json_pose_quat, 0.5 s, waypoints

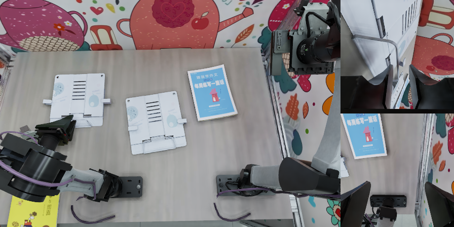R 276 -278 319, 48 1 -88, 1 -100 0, 87. L 238 402 51, 92 -6 -40, 40 0 92, 26. Camera -23 28 810, 35 0 -94, -2 -100 -1
{"right": {"position": [0.276, -0.278, 0.319], "rotation": [0.002, -0.969, -0.004, -0.249], "gripper": 0.087}, "left": {"position": [0.238, 0.402, 0.051], "rotation": [0.404, 0.602, 0.580, 0.371], "gripper": 0.026}}

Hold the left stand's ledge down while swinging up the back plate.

{"right": {"position": [0.321, -0.250, 0.315], "rotation": [0.033, -0.962, 0.005, -0.269]}, "left": {"position": [0.216, 0.417, 0.069], "rotation": [0.387, 0.612, 0.601, 0.338]}}
